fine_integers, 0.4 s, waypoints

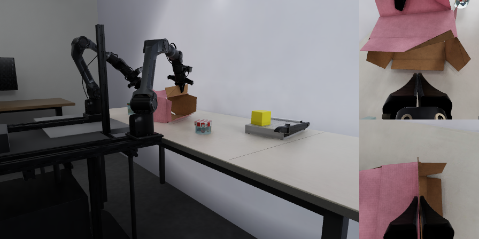R 421 11 176, 39 37 -84, 39 -90 -21, 3. L 269 183 171, 45 -54 -71, -87 -45 -22, 0. Camera -471 -1174 271, 58 79 -18, 80 -60 -1
42105,1087,17626,-27126,-4812,-6753,258,26896,18291,17051,22581,-15159,10834,0

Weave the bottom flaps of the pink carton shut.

42404,1187,17413,-27425,-8338,-7167,0,26379,18088,16949,22414,-15099,10680,0
